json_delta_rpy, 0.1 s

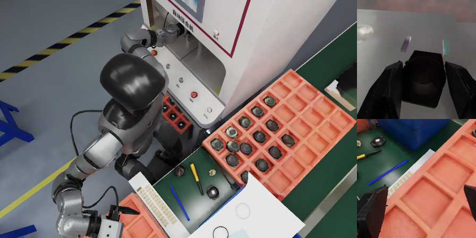R 170 -271 172, 74 35 -57, 42 -91 -2, 80. L -102 553 150, 16 96 -25, 99 -16 0, 44. Camera 261 -167 890, -21 34 -92, 85 53 0

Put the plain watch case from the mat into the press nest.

{"left": {"position": {"x": 2.5, "y": 7.1, "z": 0.0}, "grip": 0.48}}
